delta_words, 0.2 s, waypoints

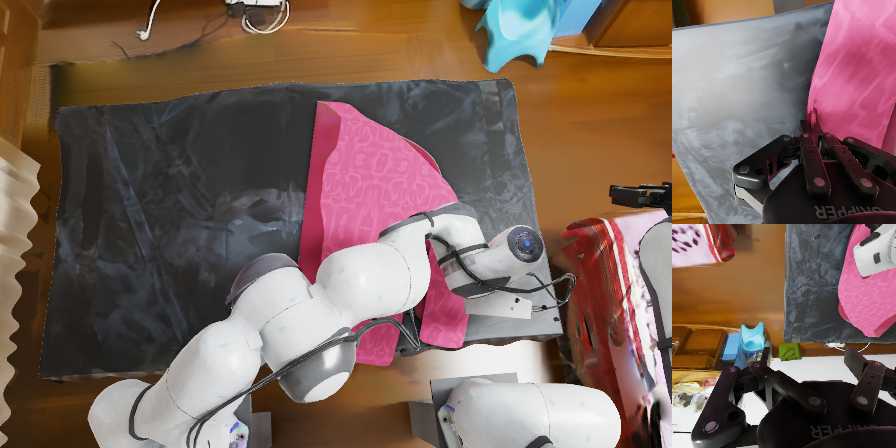R 521 812 331, -5 87 49, -100 -2 -7, 88. L 327 1190 244, -1 100 0, -100 -1 9, 9. Camera 1223, 0 95 31, 100 0 0

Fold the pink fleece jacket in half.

R left 1 down 1 tipaway 0 L left 1 up 3 away 1 tipaway 0 close 9
